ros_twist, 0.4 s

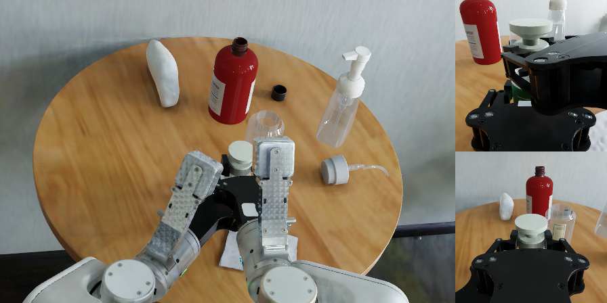R 541 37 95, 98 1 -19, 1 -100 0, 34. L 541 42 45, 78 -60 -19, -61 -79 0, 44. Camera -2 202 717, 67 -18 -73, -11 -98 13

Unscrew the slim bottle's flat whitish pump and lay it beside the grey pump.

right_twist: {linear: {x: 0.000, y: -0.004, z: 0.000}, angular: {x: 0.02, y: 0.00, z: 0.72}}
right_gripper: {position: 0.000}
left_twist: {linear: {x: 0.002, y: 0.003, z: 0.000}, angular: {x: 0.00, y: 0.00, z: 0.01}}
left_gripper: {position: 0.000}
